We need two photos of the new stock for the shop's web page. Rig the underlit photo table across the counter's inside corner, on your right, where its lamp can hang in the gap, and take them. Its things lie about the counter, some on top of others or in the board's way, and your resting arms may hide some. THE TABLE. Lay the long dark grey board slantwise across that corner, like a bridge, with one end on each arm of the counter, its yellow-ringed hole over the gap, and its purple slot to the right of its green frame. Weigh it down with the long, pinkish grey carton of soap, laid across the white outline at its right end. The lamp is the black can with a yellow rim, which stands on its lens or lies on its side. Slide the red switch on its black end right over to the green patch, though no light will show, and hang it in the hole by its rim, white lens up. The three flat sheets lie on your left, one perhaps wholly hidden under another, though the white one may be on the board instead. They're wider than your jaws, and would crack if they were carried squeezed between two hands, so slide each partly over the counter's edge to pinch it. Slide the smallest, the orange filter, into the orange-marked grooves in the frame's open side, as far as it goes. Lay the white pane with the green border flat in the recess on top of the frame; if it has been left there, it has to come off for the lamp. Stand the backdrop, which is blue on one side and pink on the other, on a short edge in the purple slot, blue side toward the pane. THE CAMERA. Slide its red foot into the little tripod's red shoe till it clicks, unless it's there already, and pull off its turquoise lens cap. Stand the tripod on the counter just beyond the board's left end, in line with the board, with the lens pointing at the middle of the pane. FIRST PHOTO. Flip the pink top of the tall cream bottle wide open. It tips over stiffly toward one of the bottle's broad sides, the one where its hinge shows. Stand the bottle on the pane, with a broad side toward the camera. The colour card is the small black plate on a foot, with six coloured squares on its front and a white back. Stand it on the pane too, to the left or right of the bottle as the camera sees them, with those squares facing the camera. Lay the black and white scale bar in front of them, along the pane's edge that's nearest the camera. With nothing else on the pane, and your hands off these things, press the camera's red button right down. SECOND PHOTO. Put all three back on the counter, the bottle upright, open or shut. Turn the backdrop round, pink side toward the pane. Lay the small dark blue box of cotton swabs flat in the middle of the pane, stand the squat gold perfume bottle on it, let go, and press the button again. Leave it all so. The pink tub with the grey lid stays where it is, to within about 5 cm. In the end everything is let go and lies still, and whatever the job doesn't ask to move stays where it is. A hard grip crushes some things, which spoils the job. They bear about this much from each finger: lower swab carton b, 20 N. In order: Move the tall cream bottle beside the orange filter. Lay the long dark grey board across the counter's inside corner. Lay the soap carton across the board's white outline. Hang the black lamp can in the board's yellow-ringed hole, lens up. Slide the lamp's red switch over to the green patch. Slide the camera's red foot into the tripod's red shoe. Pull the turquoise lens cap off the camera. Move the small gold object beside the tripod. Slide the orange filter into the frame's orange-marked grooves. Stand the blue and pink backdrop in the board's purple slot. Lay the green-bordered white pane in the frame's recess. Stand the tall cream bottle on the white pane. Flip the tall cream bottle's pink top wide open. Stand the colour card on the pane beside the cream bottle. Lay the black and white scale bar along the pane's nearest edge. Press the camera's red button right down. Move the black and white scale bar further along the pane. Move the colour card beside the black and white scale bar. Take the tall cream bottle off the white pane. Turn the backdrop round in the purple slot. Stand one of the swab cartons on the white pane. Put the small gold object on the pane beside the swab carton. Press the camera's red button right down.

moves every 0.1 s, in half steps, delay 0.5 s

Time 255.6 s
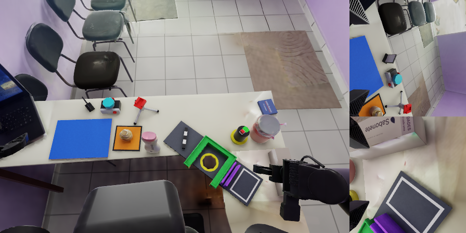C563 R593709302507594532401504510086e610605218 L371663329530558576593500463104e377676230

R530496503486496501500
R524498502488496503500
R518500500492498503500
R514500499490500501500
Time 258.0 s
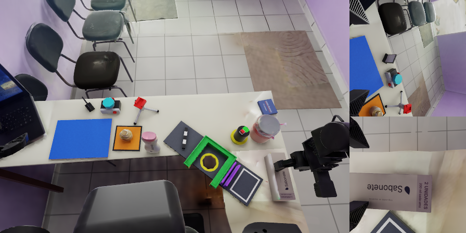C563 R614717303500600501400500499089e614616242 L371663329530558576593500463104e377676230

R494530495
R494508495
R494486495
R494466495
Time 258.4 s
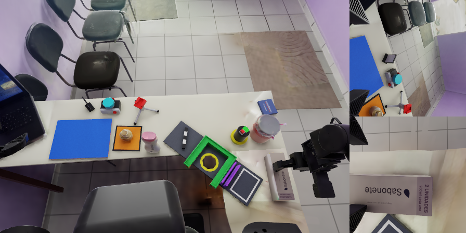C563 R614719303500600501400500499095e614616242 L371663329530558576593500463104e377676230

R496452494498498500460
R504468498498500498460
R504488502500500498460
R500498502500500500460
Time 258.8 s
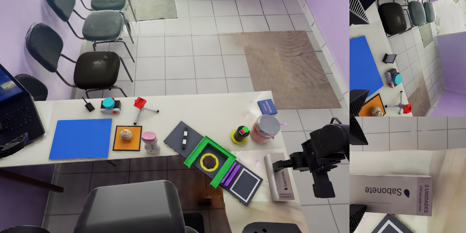C563 R614719303500600501400500499093e614616242 L371663329530558576593500463104e377676230

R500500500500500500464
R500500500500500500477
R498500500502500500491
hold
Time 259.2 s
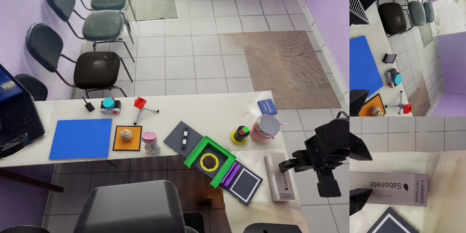C563 R613713301500600499400500498043e614615242 L371663329530558576593500463104e377676230

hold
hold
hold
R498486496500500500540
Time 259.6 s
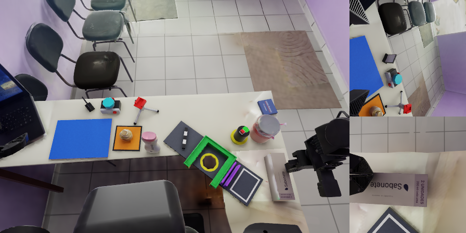C563 R613713302500600499400500498000e614615242 L371663329530558576593500463104e377676230

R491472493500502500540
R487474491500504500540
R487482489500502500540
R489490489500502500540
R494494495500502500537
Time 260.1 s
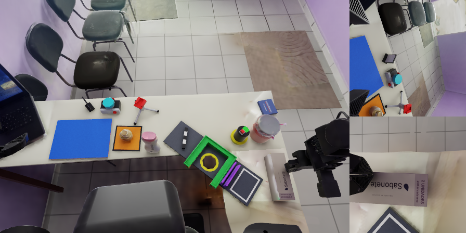C563 R613712301500600499400500498003e614615241 L371663329530558576593500463104e377676230

R496496494500502500523
R493496493500502500511
R493496493
R491496493
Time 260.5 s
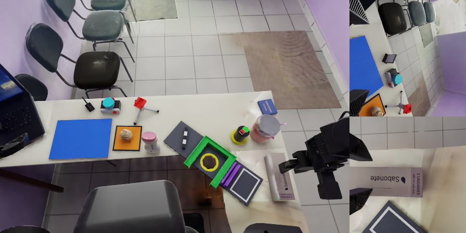C563 R610708299500600499400500500054e614613239 L371663329530558576593500463104e377676230

R491496493e499482492
R493498493500502500500e497480492
R497500492
R499500494
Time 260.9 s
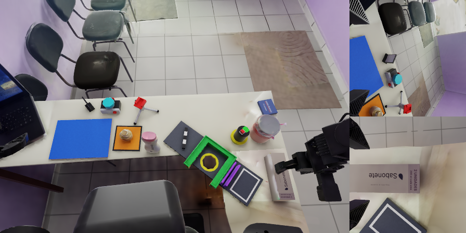C563 R609707298500600499400500502084e614612238 L371663329530558576593500463104e377676230

R500500500
hold
hold
R500530502
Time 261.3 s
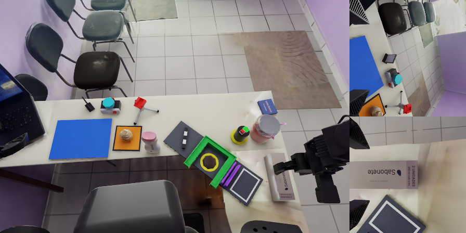C563 R607706297500600499400500503084e614610237 L371663329530558576593500463104e377676230

R498560502
R491548493
R493540493
R498546498
R494550495
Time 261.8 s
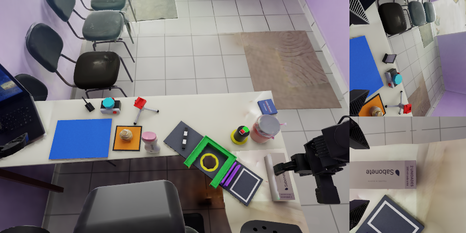C563 R608707297500600499400500503084e614610237 L371663329530558576593500463104e377676230

R496548494
R498528496500498500460
R497512494500498500460
R498502496500500500460
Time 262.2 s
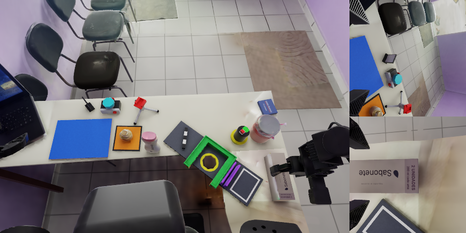C563 R608716297501600500400501503084e614612238 L371663329530558576593500463104e377676230

R500502496498500500460
R500502496498500500460
R500502496498500500460
R500504496498500500460
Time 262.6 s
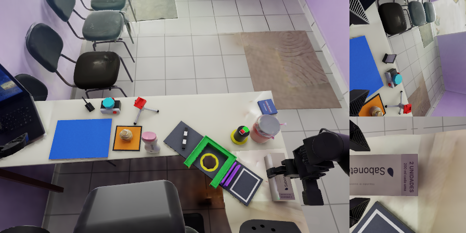C563 R607724297500600500400500502070e614614240 L371663329530558576593500463104e377676230

R500502496
R500480496
R500458496
R503442506
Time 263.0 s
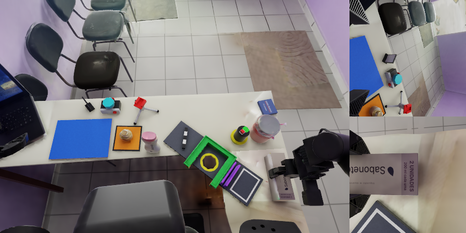C563 R607723297500600500400500502055e614614240 L371663329530558576593500463104e377676230

R503438512
R501462508
R503484508
R500494504
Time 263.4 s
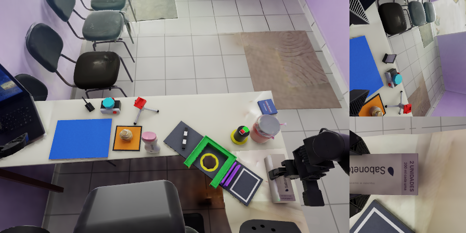C563 R607722295500600498400500502054e614613240 L371663329530558576593500463104e377676230

R500496504
R500496504
R500496504
R500496504
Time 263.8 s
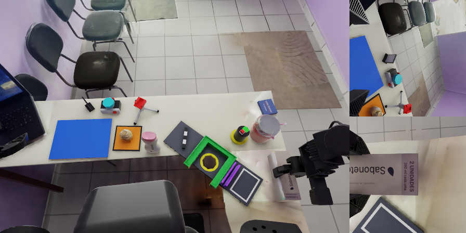C563 R607713296500600498400500502054e614611238 L371663329530558576593500463104e377676230

hold
hold
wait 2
R473496494500516500490
R447492490500530500490
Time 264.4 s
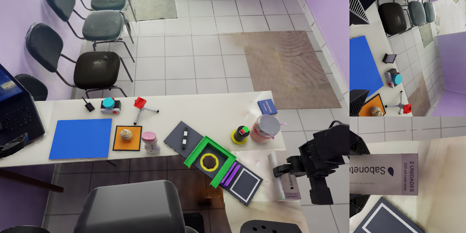C563 R607713296500600499400500502054e614611237 L371663329530558576593500463104e377676230

R438496481498534500490
R440498477498534500490
R438498477498534500490
R436498477498534500490
R434498480498534500490
R434496480496534500490
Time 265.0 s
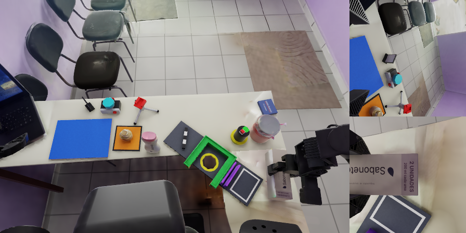C563 R599711297500600500401500517055e613609235 L371663329530558576593500463104e377676230

R436498479498534500490
R440500481498530500490
R463500485498518500490
R481520492498506502490
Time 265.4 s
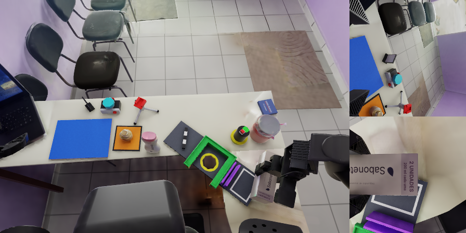C563 R586709294500600500409500542056e613605231 L371663329530558576593500463104e377676230

R494534495
R494530495
R496524494
R498524498
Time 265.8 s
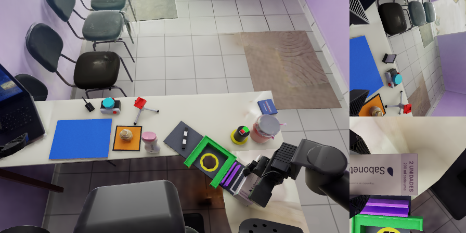C563 R575708291500600499421500562056e612604229 L371663329530558576593500463104e377676230

R498524496
R500522496
R500518496
R498514498
